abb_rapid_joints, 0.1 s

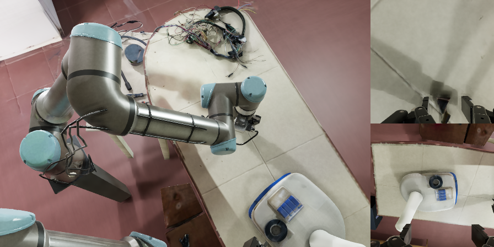R joints 44 -128 111 -95 -70 -42, 372 -333 434, 49 -2 -87, 0 100 -2, 87. L joints 59 -54 92 -128 -90 -68, 635 46 16, 1 0 -100, -60 80 0, 51. Camera 250 -163 1149, 18 27 -95, 83 -55 0
T_ROB_R: MoveAbsJ [43.9,-127.8,110.9,-95.5,-70.0,-42.3], vmax, fine, tool0;
T_ROB_R: g_MoveTo 87.3;
T_ROB_L: MoveAbsJ [59.5,-54.0,92.0,-128.1,-89.8,-67.9], vmax, fine, tool0;
T_ROB_L: g_MoveTo 50.7;

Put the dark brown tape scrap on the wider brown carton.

T_ROB_R: g_MoveTo 87.5;
T_ROB_L: MoveAbsJ [59.3,-53.8,92.4,-128.7,-89.8,-68.0], vmax, fine, tool0;
T_ROB_L: g_MoveTo 10.9;
